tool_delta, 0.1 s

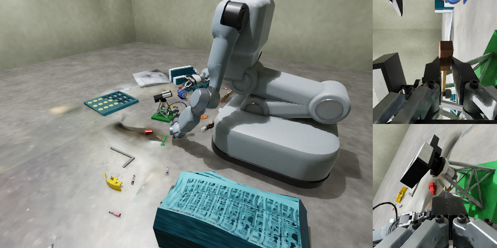R -51 593 1396, -77 29 -57, -17 77 62, 0. L -79 670 1267, -14 -1 99, 1 100 1, 13. Camera 770, 0 54 84, 100 -1 0

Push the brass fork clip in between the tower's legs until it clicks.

R500500500 L498501499500500500487
